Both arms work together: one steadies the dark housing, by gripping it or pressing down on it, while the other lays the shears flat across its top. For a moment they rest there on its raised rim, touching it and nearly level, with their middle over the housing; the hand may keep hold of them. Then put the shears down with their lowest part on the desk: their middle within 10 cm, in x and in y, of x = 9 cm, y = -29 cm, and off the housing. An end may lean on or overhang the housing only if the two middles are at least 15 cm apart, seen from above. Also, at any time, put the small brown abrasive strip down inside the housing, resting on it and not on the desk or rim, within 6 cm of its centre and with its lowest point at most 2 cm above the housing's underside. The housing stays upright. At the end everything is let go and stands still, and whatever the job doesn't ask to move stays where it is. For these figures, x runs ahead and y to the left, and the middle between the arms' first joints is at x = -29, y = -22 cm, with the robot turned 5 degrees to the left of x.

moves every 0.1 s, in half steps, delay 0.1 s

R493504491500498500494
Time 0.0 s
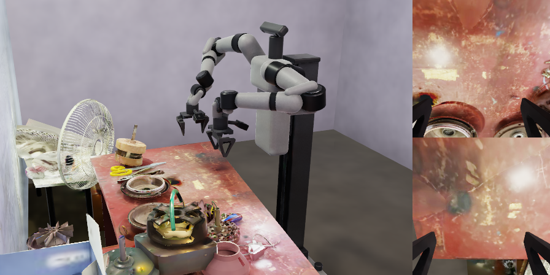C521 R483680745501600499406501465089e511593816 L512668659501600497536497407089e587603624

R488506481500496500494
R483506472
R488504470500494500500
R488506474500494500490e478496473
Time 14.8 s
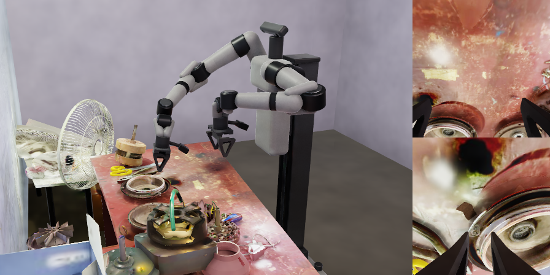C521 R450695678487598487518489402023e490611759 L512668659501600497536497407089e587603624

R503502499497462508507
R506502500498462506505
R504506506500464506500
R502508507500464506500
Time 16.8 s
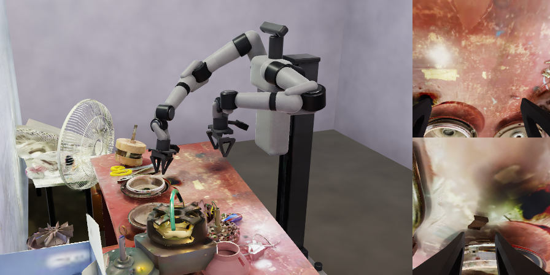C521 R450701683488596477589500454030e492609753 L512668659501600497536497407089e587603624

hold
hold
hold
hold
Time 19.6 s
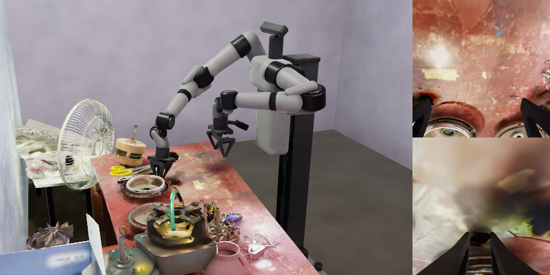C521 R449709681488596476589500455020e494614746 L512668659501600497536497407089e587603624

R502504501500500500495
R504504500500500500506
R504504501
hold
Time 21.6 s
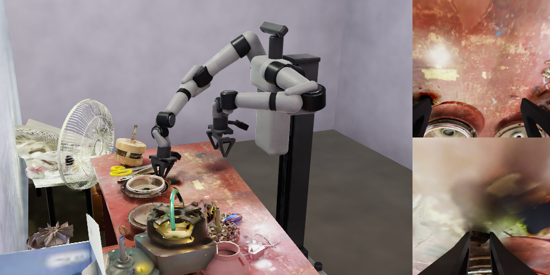C521 R451708682488596475586497448019e493614751 L512668659501600497536497407089e587603624

R496486522500524494500
R497486520500522496506
R496488511501512498500
R492492504500504500506
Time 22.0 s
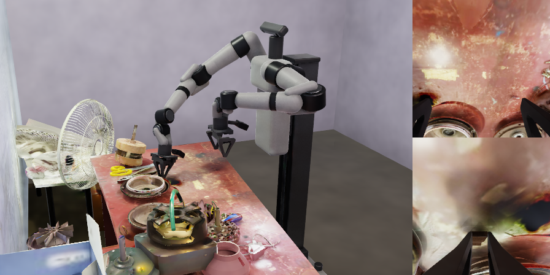C521 R452707685490597477577493436014e491614756 L512668659501600497536497407089e587603624

R500500500500500500506
R500500500
R498498499500500500506
R496496500
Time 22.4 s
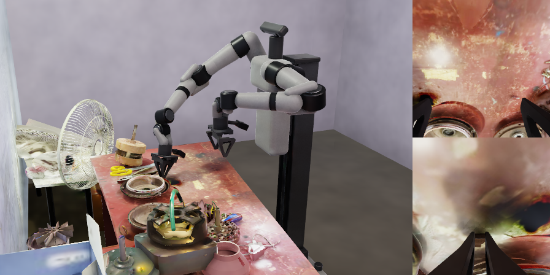C521 R453708685490597476576492435009e491614756 L512668659501600497536497407089e587603624

R495496502499500502506
R496496500499500502506
R496496500
R496496500500500500506
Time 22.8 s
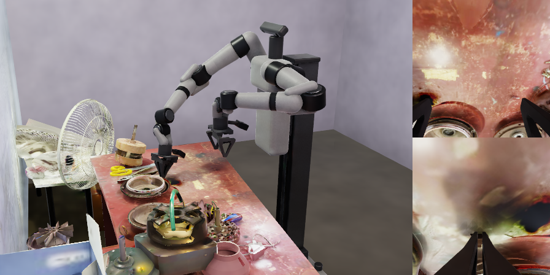C521 R453708685490597476576492435004e491614756 L512668659501600497536497407089e587603624

R497496501
R498496499499500502506
R498498499500500500506
hold
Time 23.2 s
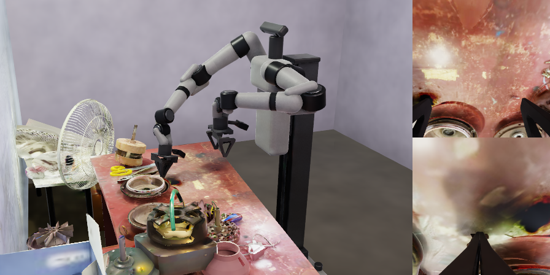C521 R453708686490597476576492435000e491614756 L512668659501600497536497407089e587603624

hold
hold
hold
R496494499507506498514
R495488496513510494510
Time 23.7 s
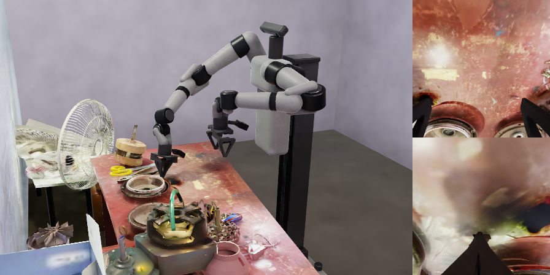C521 R452708686490597478575493435002e491614755 L512668659501600497536497407089e587603624

R496478488517514494524
R500476483520514492518
R502484484518512492511
R501494485515512493500
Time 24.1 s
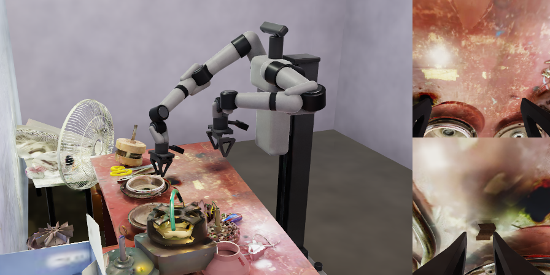C521 R450704686494599490568497426026e493612746 L512668659501600497536497407089e587603624

R506500489510506497500
R517506489
R511506493
R503502497
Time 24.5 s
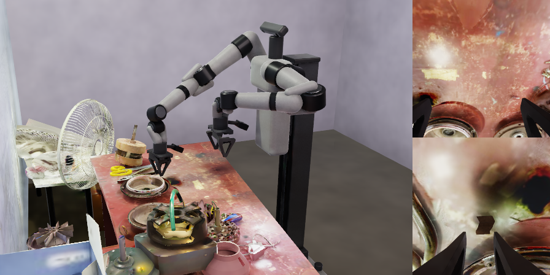C521 R449703685495600497564501423027e496610737 L512668659501600497536497407089e587603624

R508502496
R508504496
hold
hold
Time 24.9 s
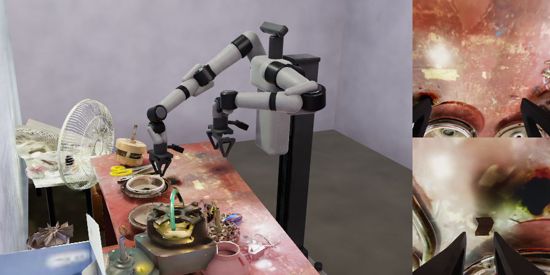C521 R450703685495600497564501424027e496610737 L512668659501600497536497407089e587603624

R505502498
hold
hold
R504502500
R507508498501500498500
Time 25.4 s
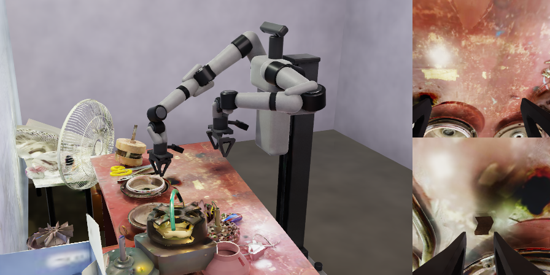C521 R450704684495600496565500424027e496610736 L512668659501600497536497407089e587603624

R502512501
R504514500501500498500
R506516500
R504516501501502496500
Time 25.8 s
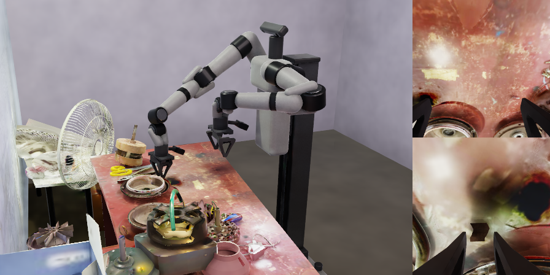C521 R451706684496600497565501424027e496612736 L512668659501600497536497407089e587603624

R502516501
R504516500
R507514498e498528506
R501508496e498524506
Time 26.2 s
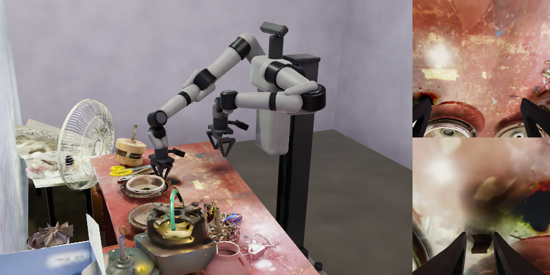C521 R452709684498600498564500423027e497616735 L512668659501600497536497407089e587603624

R496508499
R496510505
R496508505
R498508506502502501495
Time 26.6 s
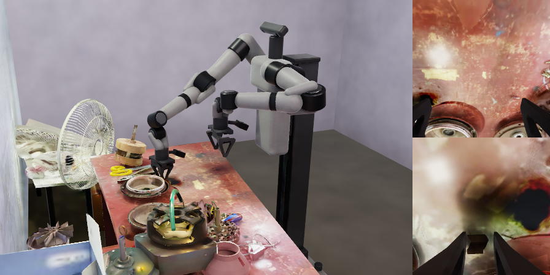C521 R453709683499600497565499424027e496618736 L512668659501600497536497407089e587603624

R497508508503502499495
R499506504500500500492
R501508503500500500492
R499504502498502499492
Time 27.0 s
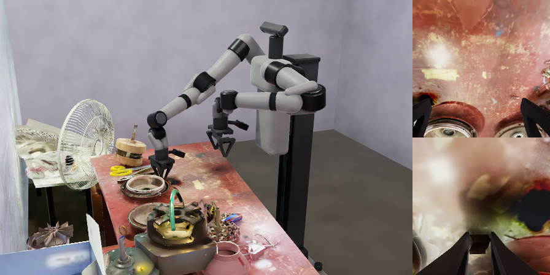C521 R452709684498600498565500424020e496618736 L512668659501600497536497407089e587603624

R499506502500502500492
R499504502500502500495
R500506504501502498495
R499506504501502498506
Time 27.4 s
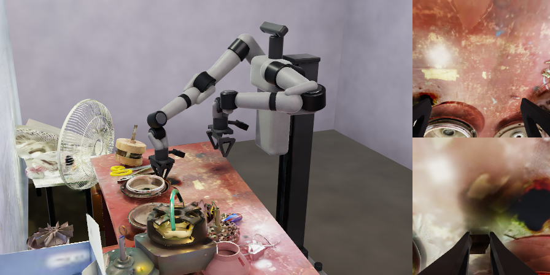C521 R452709683498600498565500424020e496618736 L512668659501600497536497407089e587603624

R500506504
R501506503
R499504502
R500500500
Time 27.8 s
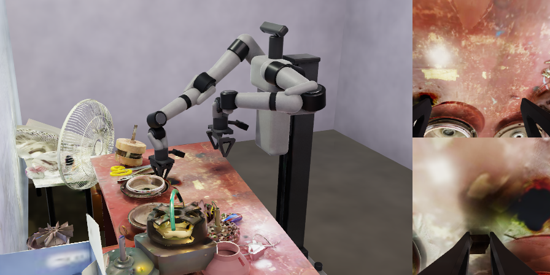C521 R452709683498600499565500424020e497619735 L512668659501600497536497407089e587603624

hold
hold
hold
R497502503
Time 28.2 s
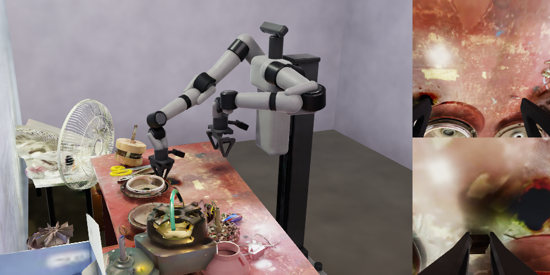C521 R452709683499600498565500424020e497619735 L512668659501600497536497407089e587603624

hold
hold
hold
hold
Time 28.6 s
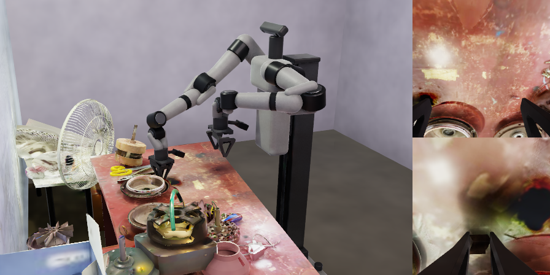C521 R452709683499600499565500424020e497619735 L512668659501600497536497407089e587603624

R503496503499502502500
R504492506497506501500
R500488513497514503500
R494484515493518506500e488464545
R486482514496514505500e482482549
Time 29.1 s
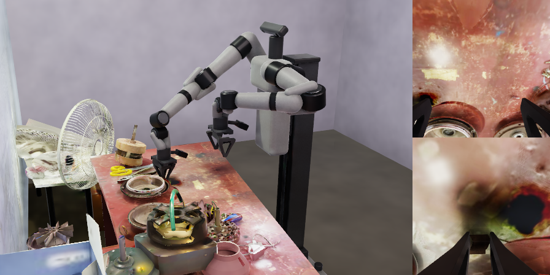C521 R455709683498600496562498421020e497613735 L512668659501600497536497407089e587603624

R478488524502506505500
R481490512
R494492500
R494492498
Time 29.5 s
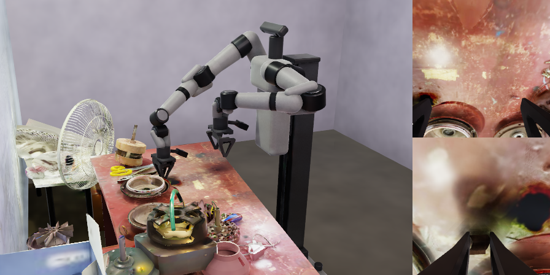C521 R453708686497600495557498418020e495612741 L512668659501600497536497407089e587603624

R494490498
R496494500
R498496499
hold
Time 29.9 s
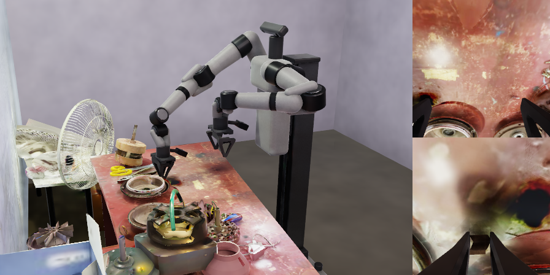C521 R453708685496600495558498418020e495611741 L512668659501600497536497407089e587603624

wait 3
R499478497498512499500
R499458497494522498500
R488450491491530501500
R482456491493534502500
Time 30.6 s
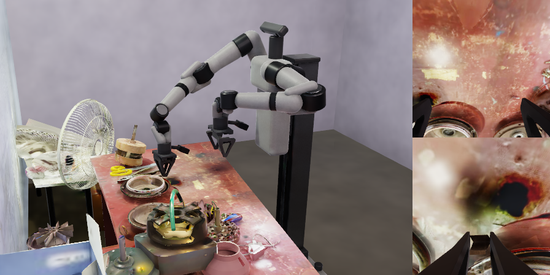C521 R454701682497600491548494412020e494608745 L512668659501600497536497407089e587603624

R486474486496530500500
R491484479496524500500
R494488476494522500500
R496490482496514500500
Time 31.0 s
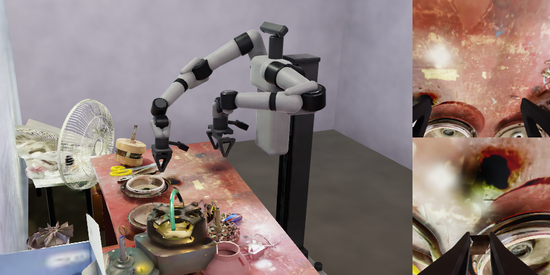C521 R452696679495599489533491406020e492606748 L512668659501600497536497407089e587603624

R493492485496516500500
R491492479496522500500
R494490475494522498500
R496494482496516499500
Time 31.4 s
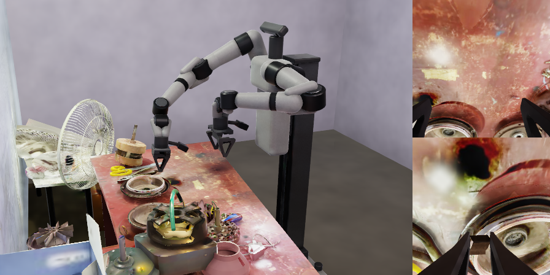C521 R451695676494599487521489403020e492605749 L512668659501600497536497407089e587603624

R496496475494516498500
R499496468494518498500
R501494464492520497500
R501502475494518498500
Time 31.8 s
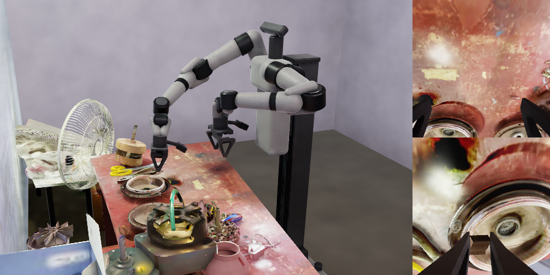C521 R450692670492599485511486402020e493605747 L512668659501600497536497407089e587603624

R498504478496516499500
R497504473496518499500
R501502464494518498500
R498504470495518496500
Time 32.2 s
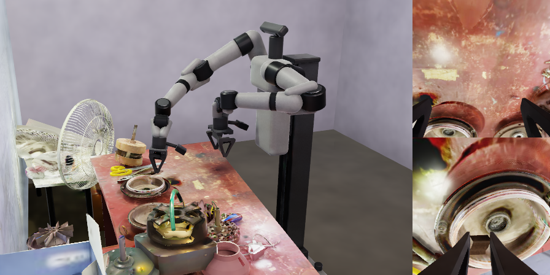C521 R449692665490598483500483401020e493606745 L512668659501600497536497407089e587603624

R496506482497514497500
R497508484497512497500
R497508484496512499500
R497508484498514499500
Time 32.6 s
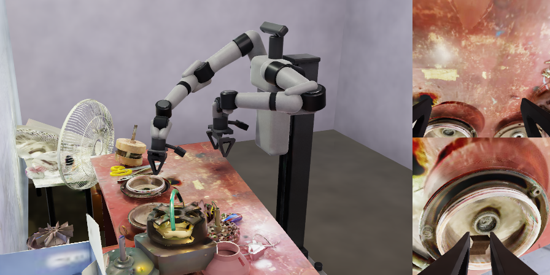C521 R449692661490598481492480402020e495608741 L512668659501600497536497407089e587603624

R498508482499512497500
R498506482497510497500
R499508487498510499500
R497508490498510499500
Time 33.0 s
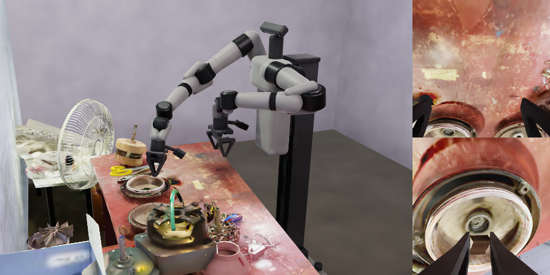C521 R449692657490597480486479403020e496608738 L512668659501600497536497407089e587603624

R496508492498508499500
R496506494498508499500
R496508492498508499500
R497506490498508499500
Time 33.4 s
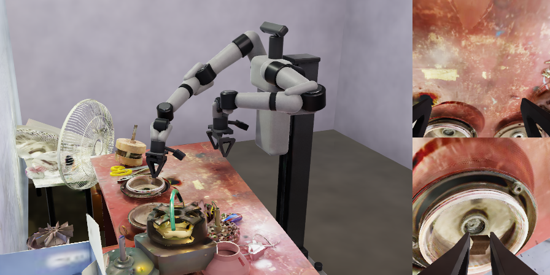C521 R448692655489597479482478404020e497609737 L512668659501600497536497407089e587603624

R497508490498508499500
R497508490498508499500
R496508492498508499500
R496506492498508499500
